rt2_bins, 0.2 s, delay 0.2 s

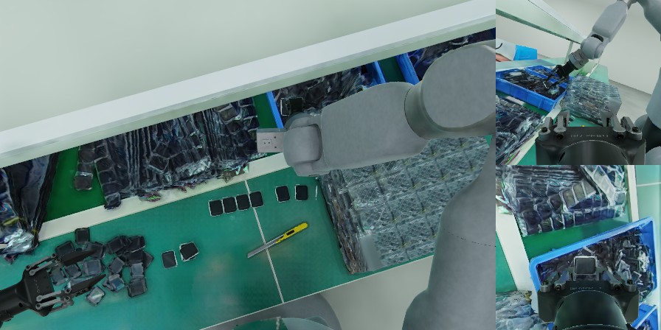R 518 -174 143, 57 -9 -81, 81 -11 58, 35. L 249 261 283, 23 -96 -16, -91 -27 32, 51. Camera 145 5 1157, 25 -5 -97, -21 -98 0

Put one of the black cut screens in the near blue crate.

0 134 126 126 128 125 127 194 128 128 128 128 128 128 126
